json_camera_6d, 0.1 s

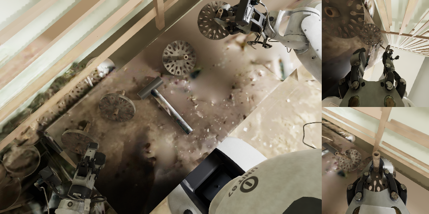R 180 -292 747, -90 -28 33, 27 -96 -7, 16. L -193 128 684, 14 -78 60, 2 -61 -79, 45. Camera 849, -5 -19 -98
{"right": {"position": [0.180, -0.292, 0.747], "rotation": [-0.331, -0.026, -0.943, 0.274, -0.959, -0.070], "gripper": 0.016}, "left": {"position": [-0.193, 0.128, 0.684], "rotation": [-0.989, -0.126, 0.071, 0.020, -0.608, -0.793], "gripper": 0.045}}

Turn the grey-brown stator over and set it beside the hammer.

{"right": {"position": [0.160, -0.279, 0.721], "rotation": [-0.302, -0.105, -0.948, 0.276, -0.961, 0.018], "gripper": 0.000}, "left": {"position": [-0.178, 0.121, 0.679], "rotation": [-0.989, -0.125, 0.074, 0.012, -0.580, -0.815], "gripper": 0.046}}
